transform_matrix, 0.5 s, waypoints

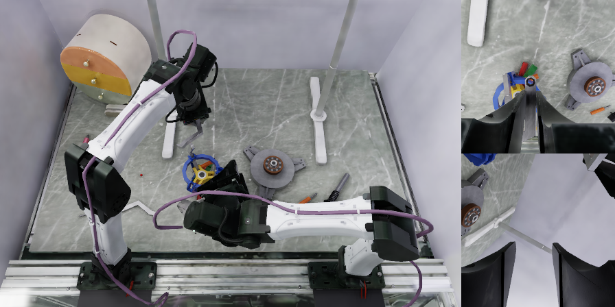R 208 4 212, 90 14 -41, 33 41 85, 44. L 364 101 220, 46 -5 -89, 24 -95 18, 13. Camera -175 42 954, 51 -4 -86, -1 -100 4
right matrix: -0.290 0.326 0.900 0.208 0.899 0.415 0.140 0.004 -0.328 0.849 -0.414 0.212; gripper: 0.044
left matrix: 0.853 0.244 0.461 0.364 0.298 -0.954 -0.045 0.101 0.429 0.176 -0.886 0.220; gripper: 0.013

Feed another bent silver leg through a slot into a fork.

right matrix: -0.290 0.326 0.900 0.208 0.899 0.414 0.140 0.004 -0.327 0.850 -0.414 0.211; gripper: 0.045
left matrix: 0.822 0.444 0.357 0.334 0.461 -0.886 0.041 0.051 0.335 0.131 -0.933 0.204; gripper: 0.000
